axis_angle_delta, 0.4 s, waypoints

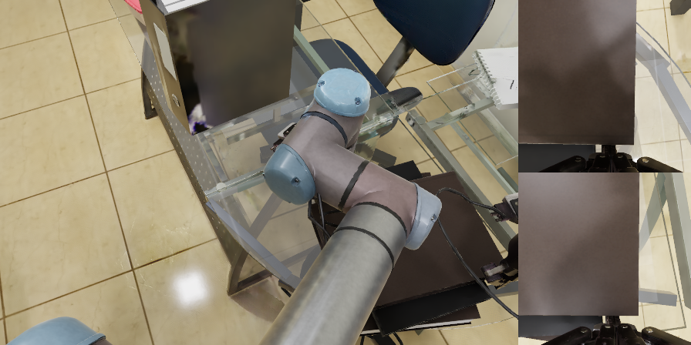R 279 -484 86, -1 1 -100, -14 -99 -1, 0. L 548 -263 85, 0 1 -100, 13 99 1, 0. Camera 204 -3 871, 48 -19 -86, -38 -92 -1

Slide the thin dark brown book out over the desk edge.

right position: 0.6 -0.6 0.0; rotation: 0.01 0.01 1.00 2.4
left position: -0.5 0.5 0.1; rotation: -0.09 -0.02 1.00 2.5; gripper: 0.0
